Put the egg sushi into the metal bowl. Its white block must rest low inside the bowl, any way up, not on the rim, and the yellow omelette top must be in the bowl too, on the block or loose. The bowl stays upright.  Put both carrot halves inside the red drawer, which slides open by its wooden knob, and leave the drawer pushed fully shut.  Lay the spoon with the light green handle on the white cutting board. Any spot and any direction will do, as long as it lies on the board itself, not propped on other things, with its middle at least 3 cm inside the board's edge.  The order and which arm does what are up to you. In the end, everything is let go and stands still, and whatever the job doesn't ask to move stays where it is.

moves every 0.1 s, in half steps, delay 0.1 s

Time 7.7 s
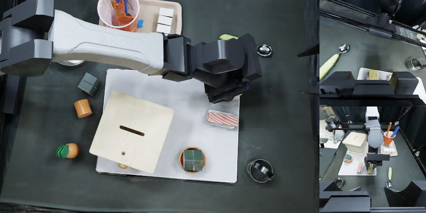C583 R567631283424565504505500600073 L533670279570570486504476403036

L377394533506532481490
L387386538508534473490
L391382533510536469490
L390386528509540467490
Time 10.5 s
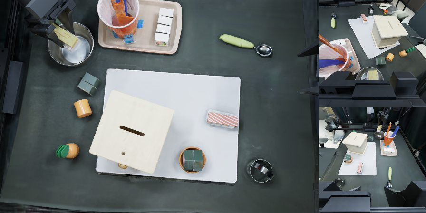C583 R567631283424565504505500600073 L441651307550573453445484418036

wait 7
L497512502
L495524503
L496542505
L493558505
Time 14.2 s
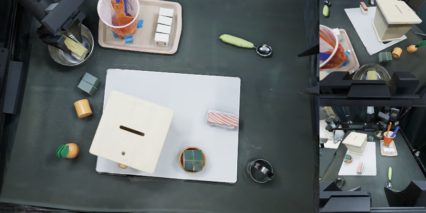C583 R567631283424565504505500600073 L439666307549573451446482418042

L505390487510508500500
L505400445523526508500
L499422405534542517500
L497438367551554523500
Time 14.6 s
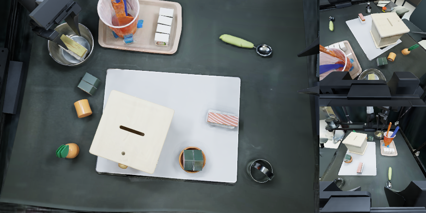C583 R567631283424565504505500600073 L444650301544576453433493426042

L495440361562556522500
L503436368572550513500
L509432381577544502500
L516438391579536491500
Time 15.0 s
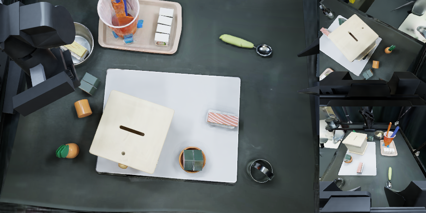C583 R567631283424565504505500600073 L445641272522591465408508463042

L524444395581532482500
L539466399578530475500
L551476403575530464500
L570502412567528456500
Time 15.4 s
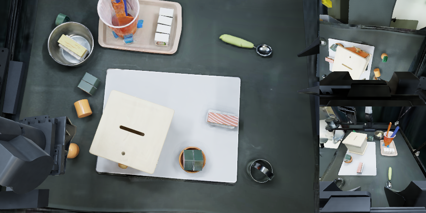C583 R567631283424565504505500600073 L449636247524597491403524499042

L587522414559528448500
L596540432543522450500
L601546441530520452500
L586532459516514460500
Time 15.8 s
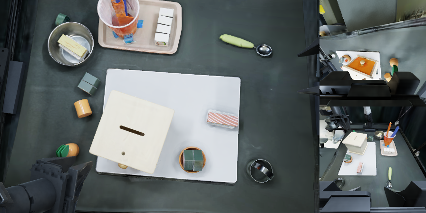C583 R567631283424565504505500600073 L459645235540591511410537523042

L568524472510510469500
L545508483505506477500
L529498489503502483500
L518492495502502489500
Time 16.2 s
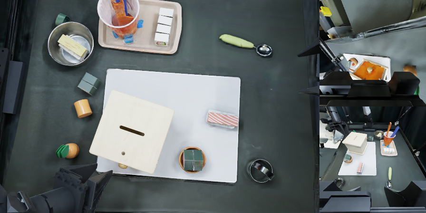C583 R567631283424565504505500600073 L466649232550586512415545528042

L512492499503500490500
L509494499503500493500
L507496500504500495500
L506496501
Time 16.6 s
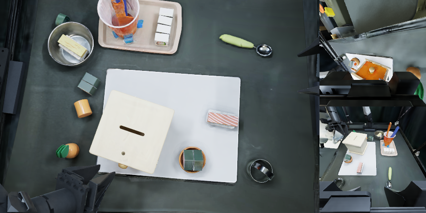C583 R567631283424565504505500600073 L467649231552585512416547528042

hold
hold
hold
hold
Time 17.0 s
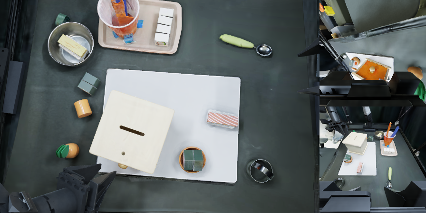C583 R567631283424565504505500600073 L468649232553584513417548529042

hold
L503504498
L507510500
L514520500
L520528501
L522536504
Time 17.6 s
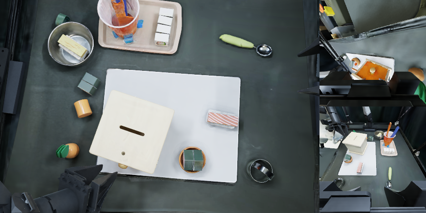C583 R567631283424565504505500600073 L469651231553584513417548530042

L525542507
L523544508
L522542507
L518536505
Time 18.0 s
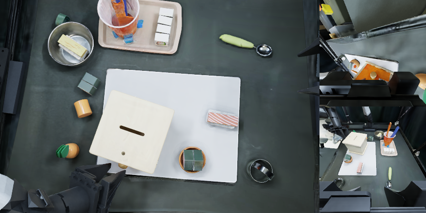C583 R567631283424565504505500600073 L473656232553583514417548529042

L515532504
L510526503
L505524504
L501520502
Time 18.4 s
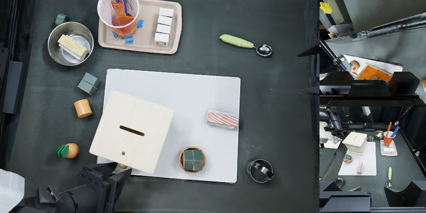C583 R567631283424565504505500600073 L475659232554583514418549529042

L500520503
L498518504
L496516505
L493514505
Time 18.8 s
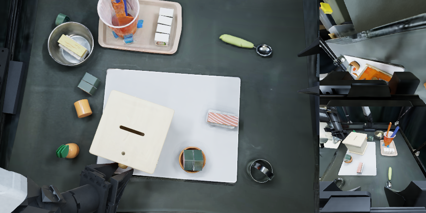C583 R567631283424565504505500600073 L476659232555583513418549530042

L493514505
L493512505
L497508502
hold
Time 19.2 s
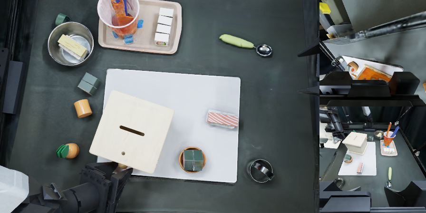C583 R567631283424565504505500600073 L475661233553584513417548529042

hold
hold
hold
hold
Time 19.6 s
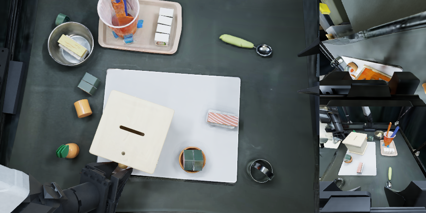C583 R567631283424565504505500600073 L475661233552584512417547529042

L500498500500500500468
L500498500500500500468
L500498500500500500479
L498498501500500500491
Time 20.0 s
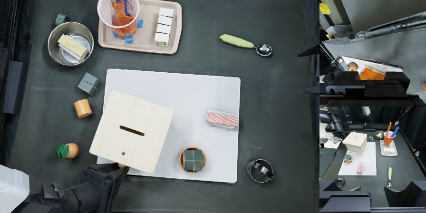C583 R567631283424565504505500600073 L475661232553584512417548529021

L498498501500500500491
L498500501500500500491
L496498491
L492498479
L483498455
L478498435
L471498418
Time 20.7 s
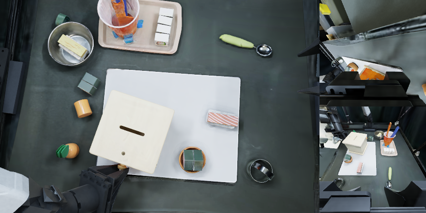C583 R567631283424565504505500600073 L474661229553584512417548529021

L471498413
L474498425
L479498439
L483500458
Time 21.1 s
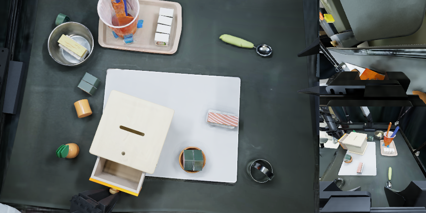C583 R567631283424565504505500600073 L470661215552585511417548529021

L488500472
L491500484
L495500489
L494500492
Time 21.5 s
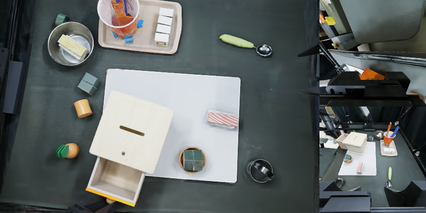C583 R567631283424565504505500600073 L469661212553584512417548529021

L495500493
L495498493
L494498492
L494498492
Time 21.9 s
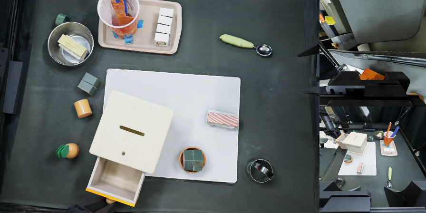C583 R567631283424565504505500600073 L469661212553584512417548529021

L495498493
L498500497
hold
hold
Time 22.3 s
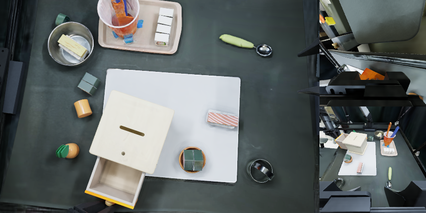C583 R567631283424565504505500600073 L468661211553584512417548530021

hold
hold
L500500503502500499522
L500500503500500500522
L501498502500500500517
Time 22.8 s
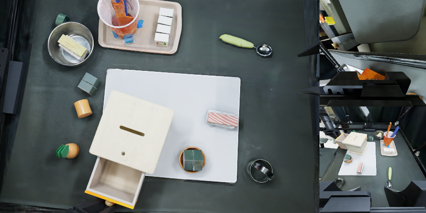C583 R567631283424565504505500600073 L468661211553584513417548529044

L504498502
L504498502
L504498502
hold
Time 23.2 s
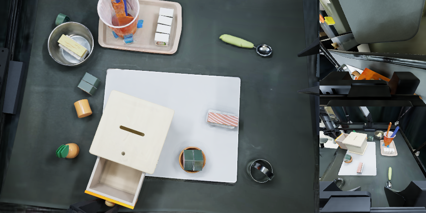C583 R567631283424565504505500600073 L468661211553584513417547529042

hold
L488478496
L474458494
L449432497502498503500
L428408495502498506500
L399400513507494517500
L379404534514492530500
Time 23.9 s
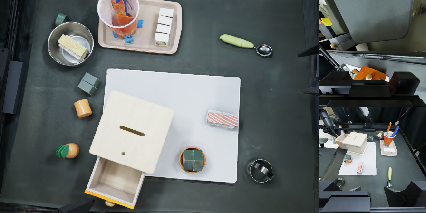C583 R567631283424565504505500600073 L459654209550585516416543532042

L377430579524488544500
L384454616529488555500
L406472637530488557500
L428482644528490554500
